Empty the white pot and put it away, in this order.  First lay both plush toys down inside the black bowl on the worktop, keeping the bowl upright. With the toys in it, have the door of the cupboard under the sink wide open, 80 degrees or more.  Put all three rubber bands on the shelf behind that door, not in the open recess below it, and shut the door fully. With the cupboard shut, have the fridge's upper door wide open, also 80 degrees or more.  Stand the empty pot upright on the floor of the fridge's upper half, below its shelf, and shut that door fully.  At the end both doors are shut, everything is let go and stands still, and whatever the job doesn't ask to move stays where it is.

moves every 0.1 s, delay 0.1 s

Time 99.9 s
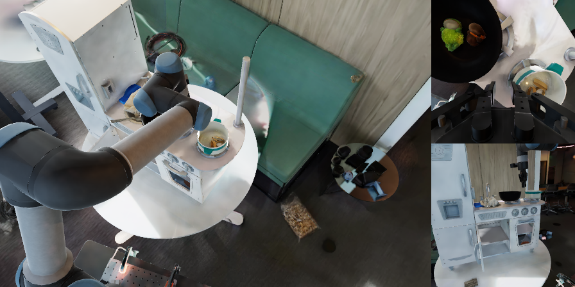C559 R477743413509600498597492522025

R551508480501490504500
R544507481501492504500
R537506483501493503500
R529506486501494503500
R522506490501495502500
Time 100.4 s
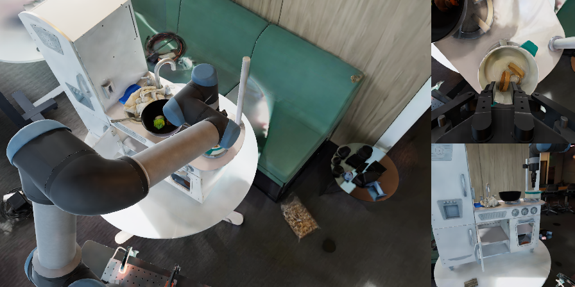C559 R498745405504600500594496535025

R513505494
R506505497
R501504499
R500504499
R500504499
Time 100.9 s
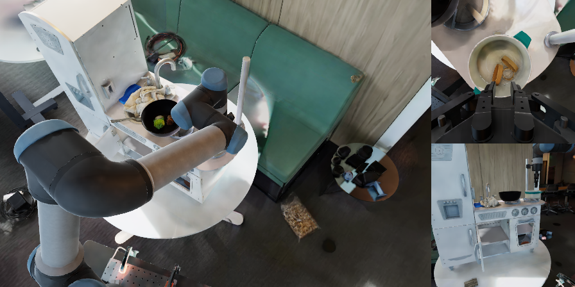C559 R503745403503600501592497538025

R500504500
R500503500
R500502500
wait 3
R499506500500505499493
R499512500500510498493
